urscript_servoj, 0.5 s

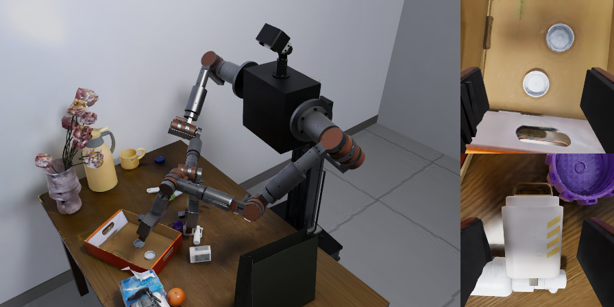R joints -43 109 47 -46 9 90 83, 541 18 46, 17 -10 -98, -47 -88 0, 53. L joints -135 -98 130 -61 -24 75 2, 740 53 143, 25 -33 -91, -81 -59 -1, 57. Torso joints 552. Base. Head 0 50. Camera 1067 1201 1307, -44 -70 -56, -85 53 0
servoj([-0.7520, 1.8949, 0.8283, -0.8102, 0.1609, 1.5777, 1.4552]) # right
rq_move(68) # right
servoj([-2.3641, -1.7087, 2.2719, -1.0615, -0.4263, 1.3153, 0.0369]) # left
rq_move(54) # left
set_torso([0.552])
set_base([0.000, 0.000, 0.0000])
set_head([-0.0001, 0.8707])

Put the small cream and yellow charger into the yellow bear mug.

servoj([-0.7421, 1.8929, 0.8023, -0.7835, 0.1943, 1.5560, 1.4662]) # right
rq_move(71) # right
rq_move(56) # left
set_base([0.000, 0.000, -0.0001])
set_head([0.0000, 0.8696])
